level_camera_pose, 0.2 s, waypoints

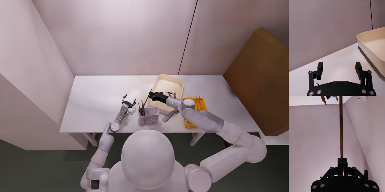R 41 814 541, -71 37 60, -70 -38 -60, 3. L -106 1068 666, 39 -8 92, 90 26 -36, 69. Camera 1206, 0 84 54, 100 0 0
R510704385429537560430462440003 L474767416539492592590526464069

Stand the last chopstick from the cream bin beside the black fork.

R508704383430539560429472435000
